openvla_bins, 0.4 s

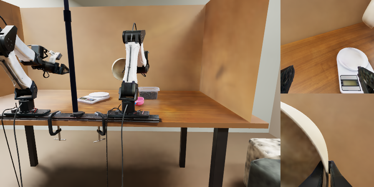R -69 -228 1243, -54 -29 79, 67 -72 20, 4. L -498 -151 1103, 49 8 87, 85 16 -50, 96. Camera 290, 0 -98 -20

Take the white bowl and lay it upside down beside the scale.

81 127 137 124 102 122 0 151 113 146 132 160 143 255
